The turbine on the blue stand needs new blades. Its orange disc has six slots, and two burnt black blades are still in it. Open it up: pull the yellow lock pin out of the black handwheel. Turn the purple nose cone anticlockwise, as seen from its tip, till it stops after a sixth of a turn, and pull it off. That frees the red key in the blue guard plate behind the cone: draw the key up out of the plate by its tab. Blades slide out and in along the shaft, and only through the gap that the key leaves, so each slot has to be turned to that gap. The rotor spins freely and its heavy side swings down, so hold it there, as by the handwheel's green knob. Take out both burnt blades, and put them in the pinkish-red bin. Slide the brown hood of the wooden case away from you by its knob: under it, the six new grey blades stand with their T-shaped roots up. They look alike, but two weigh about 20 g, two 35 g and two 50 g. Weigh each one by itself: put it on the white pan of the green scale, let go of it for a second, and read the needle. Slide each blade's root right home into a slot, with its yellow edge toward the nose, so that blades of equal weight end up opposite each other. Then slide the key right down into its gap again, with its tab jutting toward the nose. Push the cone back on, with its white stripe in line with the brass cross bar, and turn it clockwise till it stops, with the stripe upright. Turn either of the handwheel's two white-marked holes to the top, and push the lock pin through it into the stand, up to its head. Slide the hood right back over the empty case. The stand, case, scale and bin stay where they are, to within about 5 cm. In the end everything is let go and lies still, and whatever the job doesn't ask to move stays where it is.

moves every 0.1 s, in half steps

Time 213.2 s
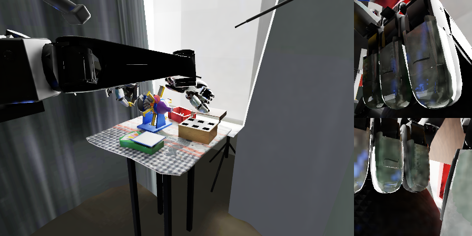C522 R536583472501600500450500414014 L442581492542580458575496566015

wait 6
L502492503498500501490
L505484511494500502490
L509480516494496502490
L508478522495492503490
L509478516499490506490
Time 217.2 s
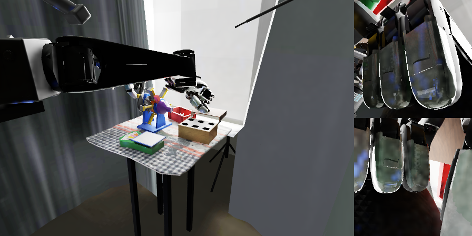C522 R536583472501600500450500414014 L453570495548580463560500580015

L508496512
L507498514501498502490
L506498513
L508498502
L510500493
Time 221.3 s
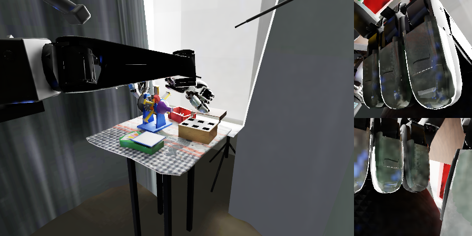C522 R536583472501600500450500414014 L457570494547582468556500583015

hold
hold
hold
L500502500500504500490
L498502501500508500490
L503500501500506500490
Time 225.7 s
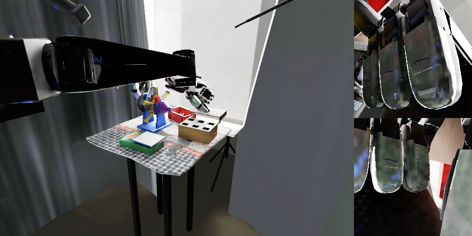C522 R536583472501600500450500414014 L459570493545584469558499582027

L500500500500500500508
L500500500500500500507
L499500498500500500506
L500500500500500500505
R489498474 L486480507498500501505
R475498447 L470460516497500499505
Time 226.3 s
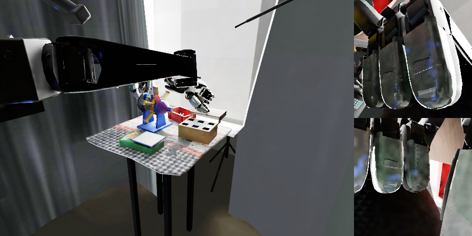C522 R534583470501600501450501413014 L459569491544583465560502580029

R477498453 L473464524501496497505
R473498451 L452466536506492501505
R469500444 L430466539506494505505
R472498449 L432468539505492504500
R469498444 L452486536505490504500
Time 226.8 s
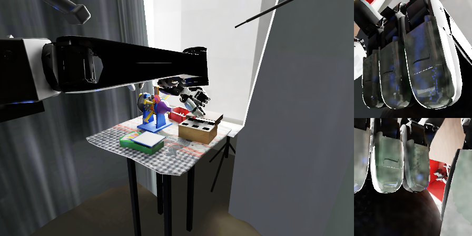C522 R528583459501600501450501413014 L452559493547581464561501580030

R463498433 L469500529503492505500
R472498449 L477506523503494505500
R471498447 L478506525506494505500
R466498436 L478506525506494505500
R473498451 L480506524506494505500
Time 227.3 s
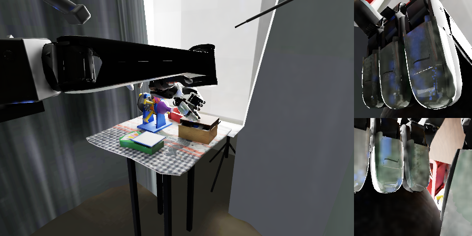C522 R521583447501600501450501413014 L451559494546581465560500580031

R487498475497502499522 L484504519503496505500
R496498491497502499522 L488504511
R497500495497502499516 L493502507
R498496497499500498511 L498500504
R501496497500502500508
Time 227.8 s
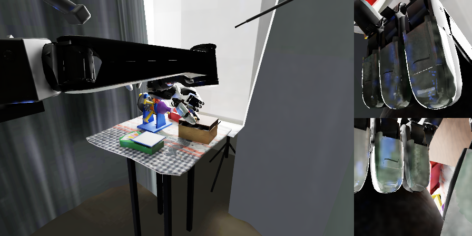C522 R520583445501600500450500413024 L449560495545583466559501581031

R501496497500502500506
R499498498500500500505
R500498500500500500505
R500498500500500500505
R499470503
R501448502
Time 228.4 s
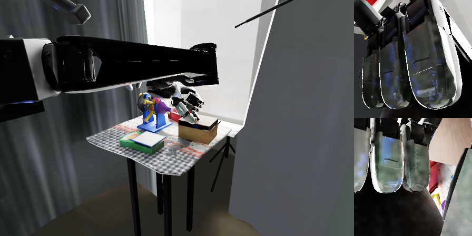C522 R520582444500600498450498414026 L449560496545583466559501581031

R503444505
R512458496
R519472489
R521478488
R519482489
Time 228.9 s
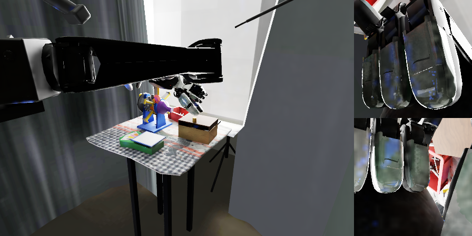C522 R523572443501600499449499414026 L449560496545583466559501581031

R514484493
R511488495
R511486495
R511486495
R511488495
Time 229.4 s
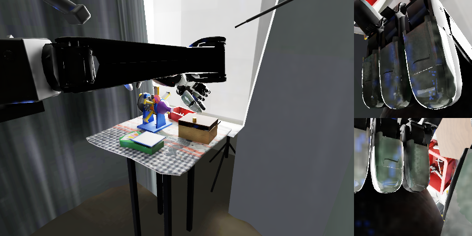C522 R526569441501600499449499414026 L449560496545583466559501581031

R508492497
R503494501
R501496502
R499498503
hold
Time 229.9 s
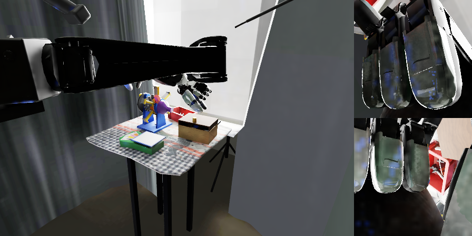C522 R526569441501600499449500414026 L449560496545583466559501581031

hold
hold
hold
hold
hold
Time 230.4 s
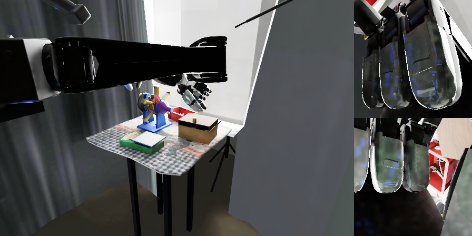C522 R526569441500600499449500414026 L449560496545583466559501581031

hold
hold
hold
hold
hold
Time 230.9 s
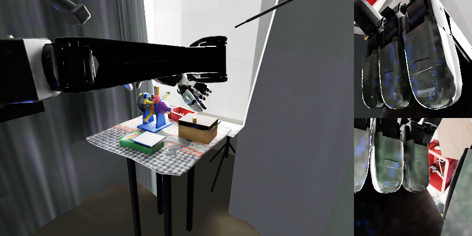C522 R526569441500600499449500414026 L449560496545583466559501581031

done
